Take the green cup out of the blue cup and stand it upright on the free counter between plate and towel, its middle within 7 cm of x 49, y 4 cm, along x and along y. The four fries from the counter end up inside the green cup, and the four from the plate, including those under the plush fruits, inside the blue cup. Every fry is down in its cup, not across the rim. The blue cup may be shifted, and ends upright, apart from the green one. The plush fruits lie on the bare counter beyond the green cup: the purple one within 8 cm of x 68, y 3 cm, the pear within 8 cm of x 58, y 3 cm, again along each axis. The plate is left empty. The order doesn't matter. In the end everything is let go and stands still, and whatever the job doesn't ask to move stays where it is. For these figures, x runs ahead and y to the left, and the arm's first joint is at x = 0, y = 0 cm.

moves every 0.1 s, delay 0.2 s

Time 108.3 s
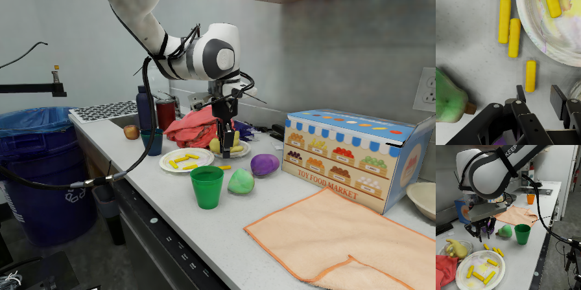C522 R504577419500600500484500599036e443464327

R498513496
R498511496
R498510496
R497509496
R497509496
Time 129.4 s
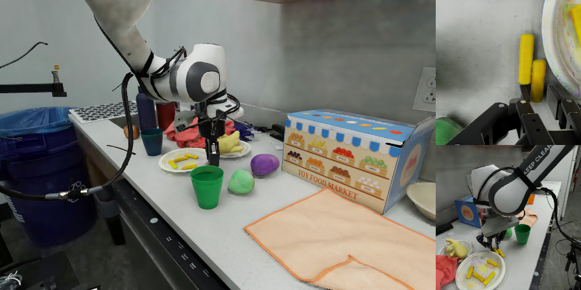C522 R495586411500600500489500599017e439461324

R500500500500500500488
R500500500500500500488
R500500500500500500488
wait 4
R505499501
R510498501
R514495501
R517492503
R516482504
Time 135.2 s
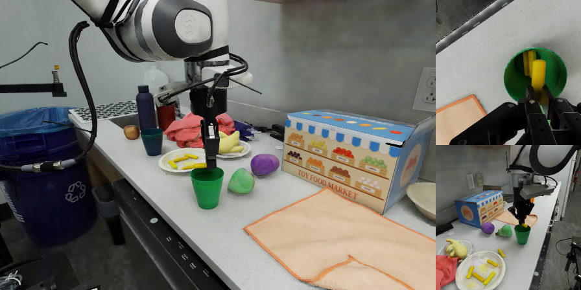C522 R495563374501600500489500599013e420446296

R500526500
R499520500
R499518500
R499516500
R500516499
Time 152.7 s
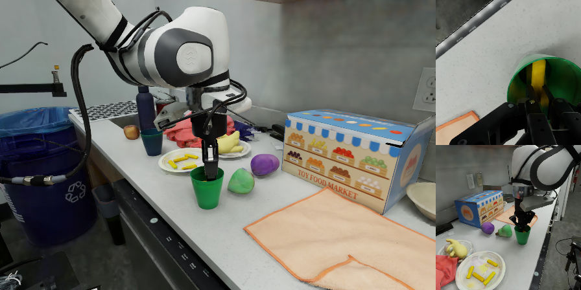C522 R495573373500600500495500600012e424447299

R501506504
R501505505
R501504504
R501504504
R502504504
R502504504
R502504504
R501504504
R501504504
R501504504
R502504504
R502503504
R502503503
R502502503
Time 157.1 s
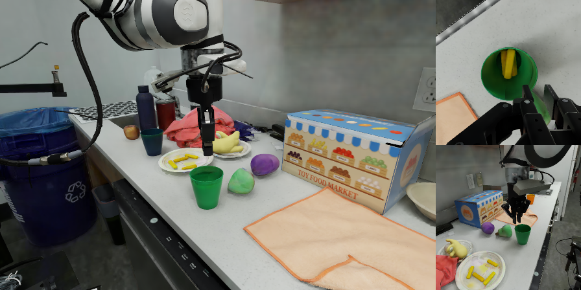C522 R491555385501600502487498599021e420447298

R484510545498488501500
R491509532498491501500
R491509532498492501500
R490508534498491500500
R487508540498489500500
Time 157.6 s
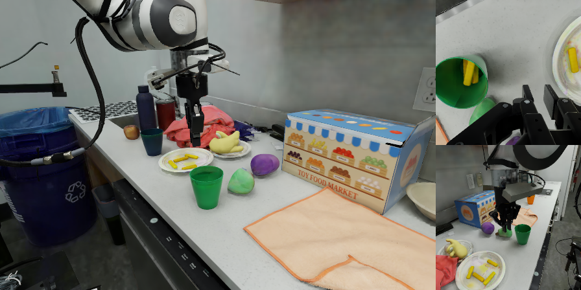C522 R484557400500600502474498596021e423448305

R490507531498492500500
R490508532497491499500
R491508534497490499500
R489509540497489498500
R494507530497492498500
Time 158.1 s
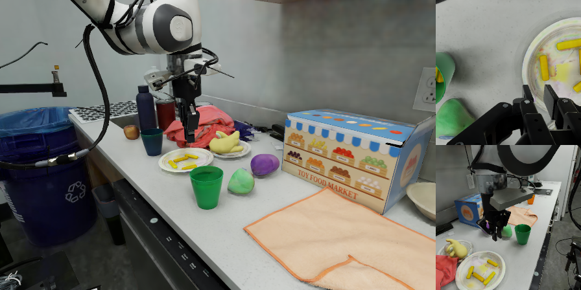C522 R479559413498600503463497593021e427451312

R494510531497491498500
R494511532497490498500
R493511533497489497500
R494511530497490497500
R497515523497492497500
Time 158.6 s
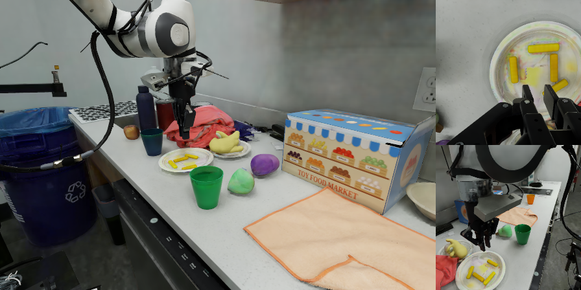C522 R473561426498600503453496588021e430455320

R500517517497495497500
R502517511497496497500
R503516509497497497500
R503513508498497497500
R503512507498497497500
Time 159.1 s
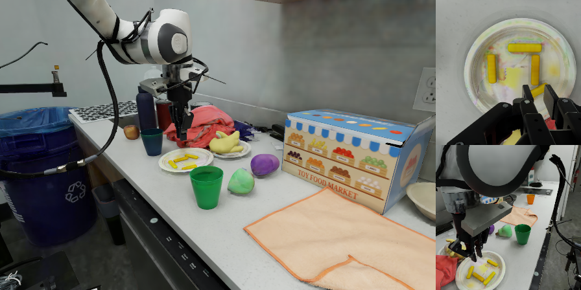C522 R471566432497600502448497585021e432459326

R503511507498497496500
R503511507498498496500
R503511507499498496500
R503509506499498496500
R504507504499499496500
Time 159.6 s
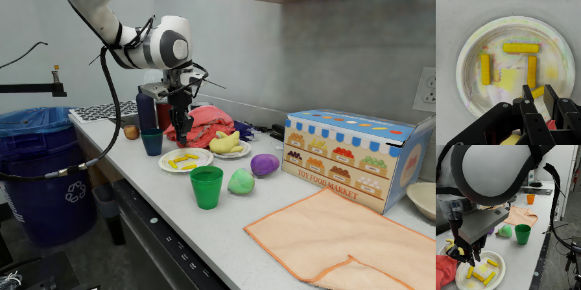C522 R470569434497600501447497584021e433461328

R505505503499499496500
R505504503499499496500
R505504502499499496500
R505504502499499496500
R505504502499499496500
R505504502499499496500
R505504502499499496500
R505504501499499496500
R503504501499499497500
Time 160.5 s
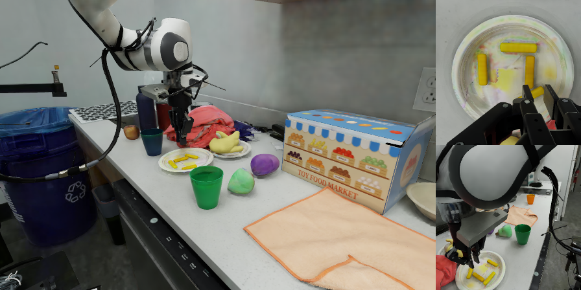C522 R470570435497600501446498584021e434462329

R503503501
R503502501
R503501501
R503501501
R503501500
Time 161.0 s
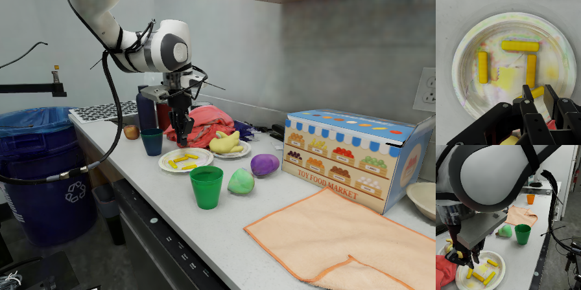C522 R471571435498600500445499583021e434462330

R502501500
R502501500
R502501500
R502501500
R502501500
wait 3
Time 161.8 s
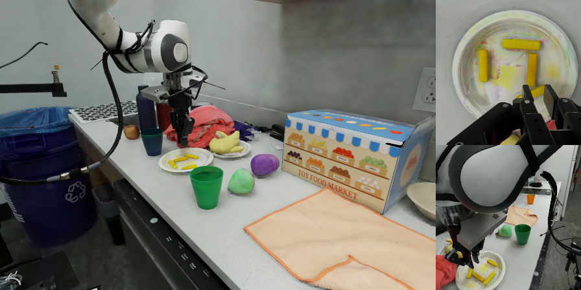C522 R471571435499600500444500583021e434462330

hold
hold
R497507498500501500514
R494515496500501500514
R492521495500501500512
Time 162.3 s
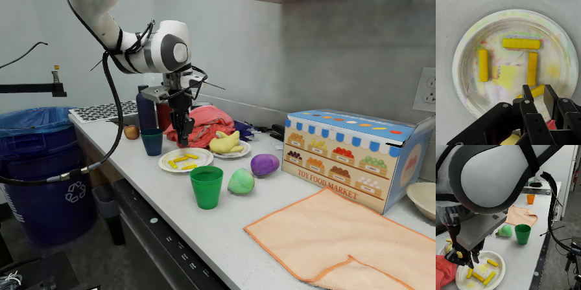C522 R471571436500600500445500584023e434462330

R491525493
R493519493
R495517493
R497514494
R498512494
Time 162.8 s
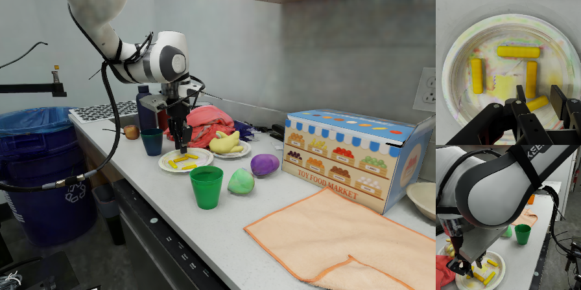C522 R469579435500600500446500584036e434464332

R498511494
R498511495
R498510495
R498510495
R498510495
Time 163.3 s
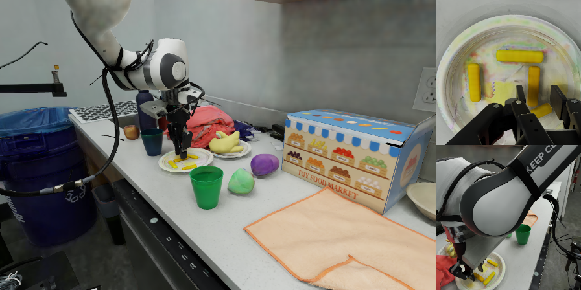C522 R469583435500600500446500584036e435465333

R498509495
R498506495
R498503495
R498501495
R499500495
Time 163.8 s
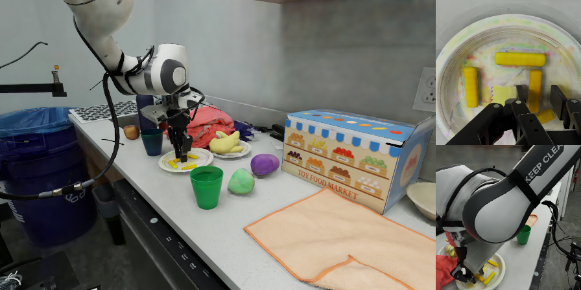C522 R469586435500600500446500584036e435466334

R499500495
R499499495
R499499496
R499498496
R499498496
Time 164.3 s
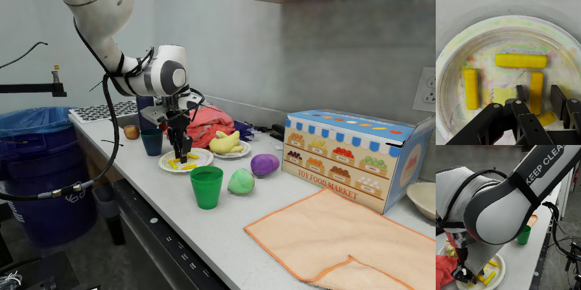C522 R469586435500600500446500584036e435466334

R499498496
R499498496
R499498496
R499498496
R499498496
R499498497
R500498498
R500498500
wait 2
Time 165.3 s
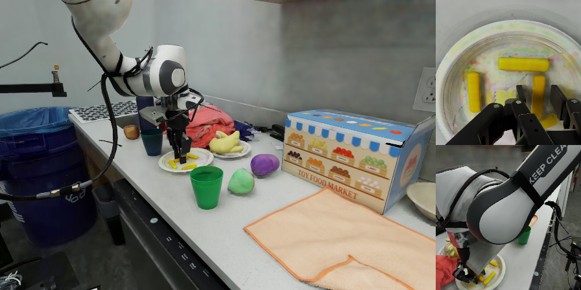C522 R468586434500600500446500584036e435465333

hold
hold
R501500501500500500465
R501500501500500500465
R501500501500500500468
R500500501500500500478
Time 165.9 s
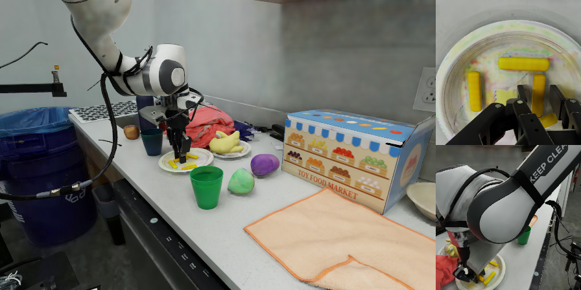C522 R468586434500600500446500584023e435465333

R500500501500500500487
R500500501500500500488
R500500501500500500488
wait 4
R500480501
R500459501
R497441502
R493431501
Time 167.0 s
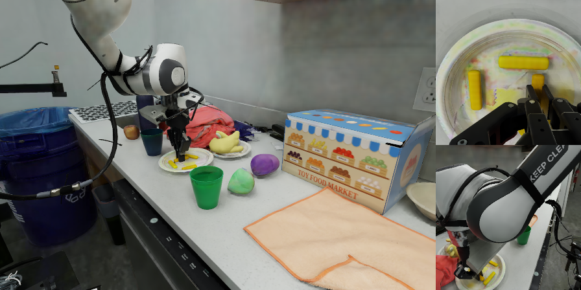C522 R469583434501600501446500584013e434464332

R476435509497500505490
R460445517495500508490
R451466524494500511490
R449485529494500512490
R454498529494501513490
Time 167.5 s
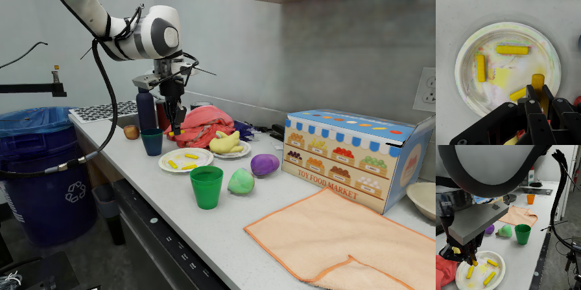C522 R462559437500600498446502584013e430460329

R465505526495501511490
R471508524495501510490
R475507521496501510490
R476505519497501509490
R478504517497500509490
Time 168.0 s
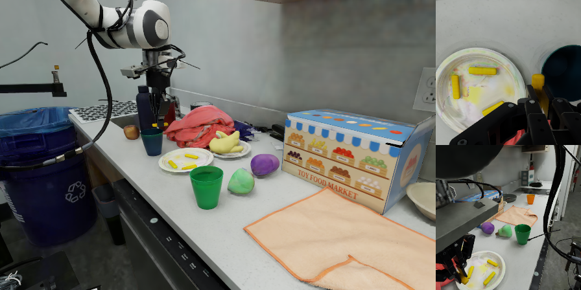C522 R450558445492599493446502584013e429464335

R480503514497500508490
R481502513498500508490
R482502512498501507490
R483502511498501507490
R483502510498501507490
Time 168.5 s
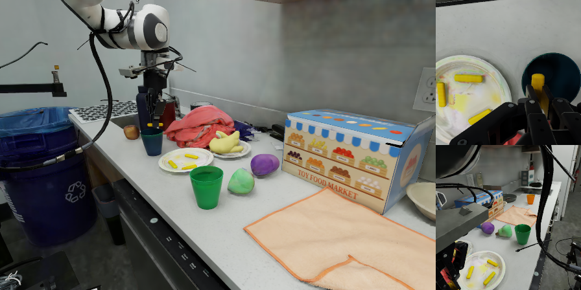C522 R446559448489599491446502584013e430468339

R484502509498500507490
R487502507498500507490
R489502506499500506490
R490502505499500506490
R491501504499500506490
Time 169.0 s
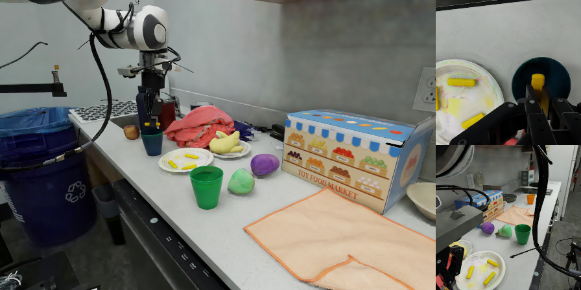C522 R444559450487599490446502584013e430470341

R490501503499500506490
R491501503499500506490
R491501503499500506490
R491501503499500505490
R491502503499500505490
R491502503499500505490
R491502503499500505490
R491502503499500505490
R491502503499500505490
R493501503499500505490
R496501502499500504490
hold
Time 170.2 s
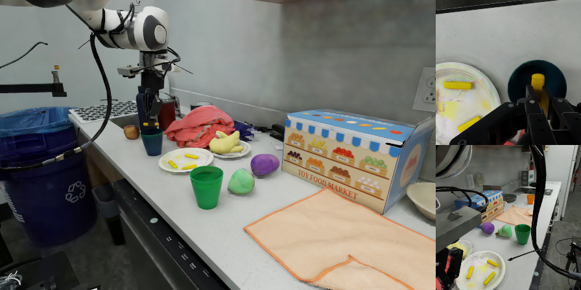C522 R441559451484598489446501584012e430471342

hold
hold
hold
hold
hold
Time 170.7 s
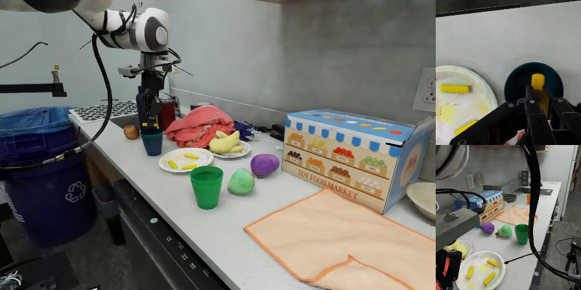C522 R441560451483598489447501585012e431472343

hold
hold
hold
hold
hold
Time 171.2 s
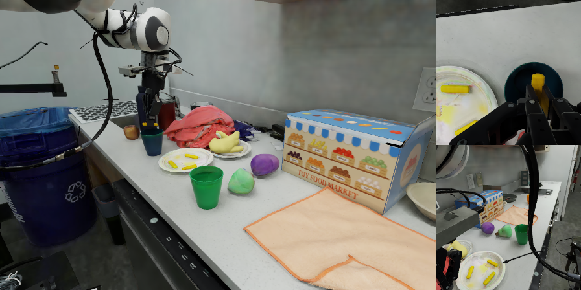C522 R441559451482598489447500585012e431472343

hold
R500510500
R500521501
R500520501
R501524502
R501523502
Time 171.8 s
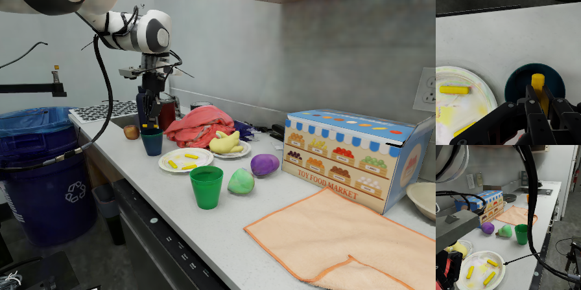C522 R441563451481597487446501584012e431473344

R501522501
R501516500
R502514500
R502512500
R502512500502500498490
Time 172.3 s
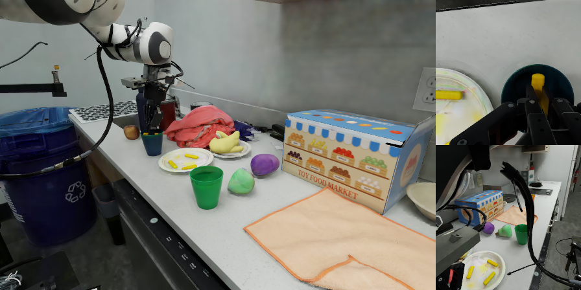C522 R441569451481597487446500584012e432475345

R502513499
R502513499
R503513499
R503511499
R503508499
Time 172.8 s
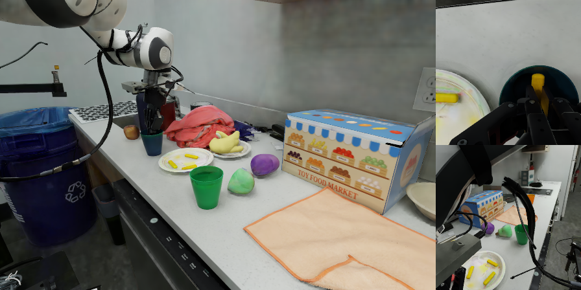C522 R440573452480597487446500584012e432476346

R504505499502500497490
R504503499502500497490
R504503499
R504503498
R504503498
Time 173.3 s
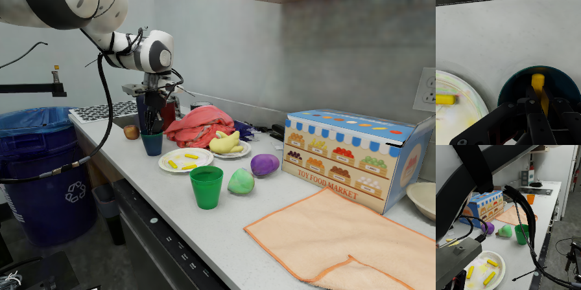C522 R440574452480597488446500584012e433477346

R504502498
R504502498
R504502498
R504502498
R504502498
R503502497
R503500496
R503498496
R503497496
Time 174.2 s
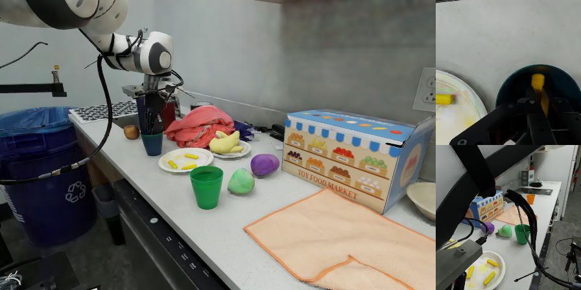C522 R441576452481598489447499585012e433476346

R503497497
R503497497
R502498497
R502498497
R502498497500500498514
R502498498500500498509
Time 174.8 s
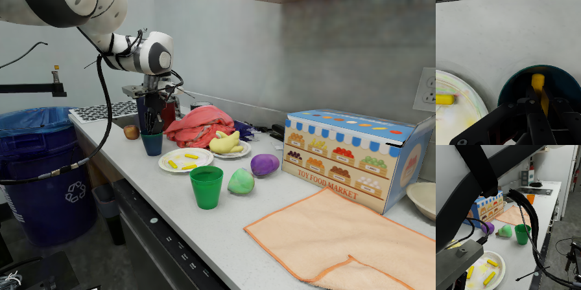C522 R441575452481598489447499585012e432476346

R502498498500500498509
R502498498
R502498498
R502498497
R502498498
